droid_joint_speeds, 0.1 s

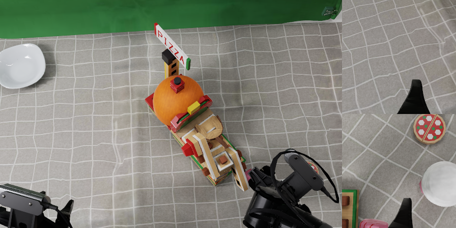R joints 46 86 -54 -30 70 114, 239 -199 109, 27 -39 -88, -82 -57 0, 72. L joints 2 47 -33 -26 39 37, 241 249 172, 67 -24 -70, -34 -94 0, 50. Camera 94 41 929, 38 -3 -92, -7 -100 0

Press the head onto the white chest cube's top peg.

[0.00, 0.00, 0.00, 0.00, 0.00, 0.00, 0.27, 0.00, 0.00, 0.00, 0.00, 0.00, 0.00, 0.50]
